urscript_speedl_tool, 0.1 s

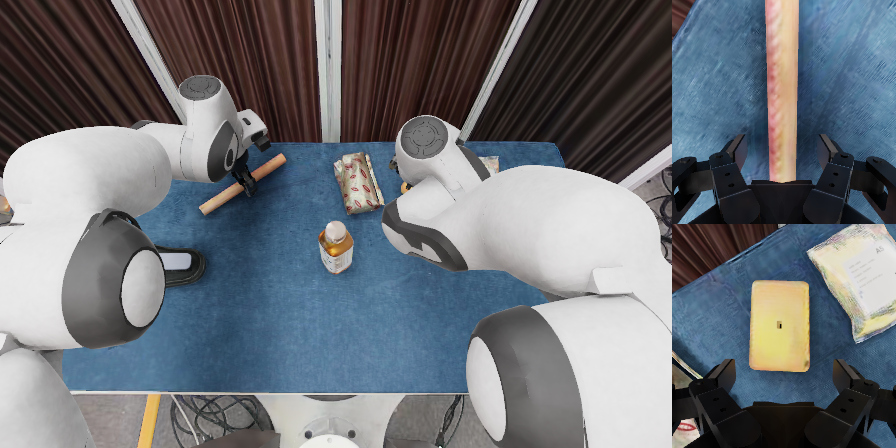R 186 798 440, 19 94 29, 84 0 -55, 85. L -233 858 480, 0 100 0, 62 0 -78, 62. Camera 883, -1 92 39, 100 1 0

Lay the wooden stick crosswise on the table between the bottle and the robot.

speedl(in_tool([0.000, 0.000, 0.000, 0.02, -0.01, 0.00]), a=5) # right
rq_move(0) # right
speedl(in_tool([0.000, 0.000, 0.000, 0.00, 0.00, 0.00]), a=5) # left
rq_move(81) # left
